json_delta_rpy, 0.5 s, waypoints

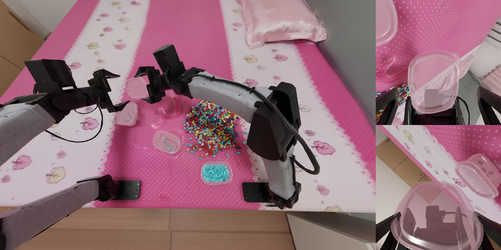R 385 210 174, 17 89 -43, -70 -21 -69, 85. L 369 285 178, 71 -41 -57, 69 22 69, 97. Camera 54 14 552, 40 1 -92, 1 -100 0

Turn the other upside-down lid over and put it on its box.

{"right": {"position": {"x": 0.4, "y": 0.1, "z": 0.3}, "rotation": {"roll": 0.0, "pitch": -0.3, "yaw": 0.0}, "grip": 0.83}, "left": {"position": {"x": 21.3, "y": -13.6, "z": -23.9}, "rotation": {"roll": 0.3, "pitch": -0.4, "yaw": -1.7}, "grip": 1.00}}
